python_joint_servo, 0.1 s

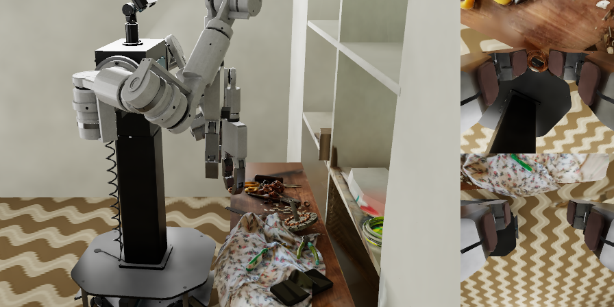R joints 2 45 49 -99 104 139 58, 331 -428 355, -2 -1 -100, 1 -100 1, 101. L joints -118 -109 157 -110 -27 134 -118, 337 88 52, 0 0 -100, 49 -87 1, 28. Camera 514 -1776 889, -10 93 -34, 99 10 0
right.servo_j([0.027, 0.779, 0.851, -1.736, 1.808, 2.433, 1.020])
right.gripper.move(0.101)
left.servo_j([-2.058, -1.894, 2.743, -1.926, -0.469, 2.342, -2.058])
left.gripper.move(0.028)

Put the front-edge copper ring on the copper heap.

left.servo_j([-2.076, -1.890, 2.719, -1.916, -0.477, 2.343, -2.041])
left.gripper.move(0.027)
